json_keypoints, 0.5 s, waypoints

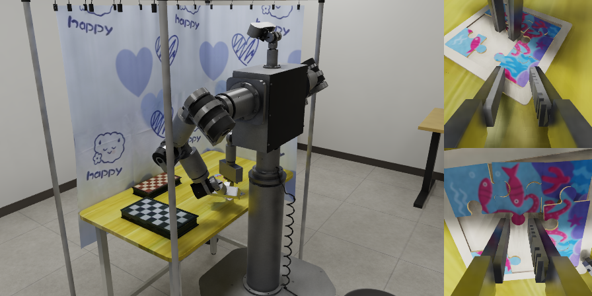R 259 -92 13, 0 1 -100, -94 34 0, 14. L 227 -34 18, 26 -75 -61, -94 -33 0, 20. Camera -761 1381 901, 55 -76 -34, -81 -59 0
{"right": {"points": [259.1, -92.9, 133.2, 275.2, -98.1, 13.2, 243.0, -86.4, 13.2]}, "left": {"points": [195.1, 56.3, 90.5, 207.7, -40.2, 17.6, 245.4, -27.0, 17.5]}}

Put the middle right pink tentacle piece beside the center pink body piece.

{"right": {"points": [259.5, -92.5, 136.0, 271.1, -96.2, 16.0, 247.6, -87.6, 16.1]}, "left": {"points": [194.4, 57.2, 89.3, 206.9, -38.4, 15.1, 244.7, -25.0, 15.1]}}
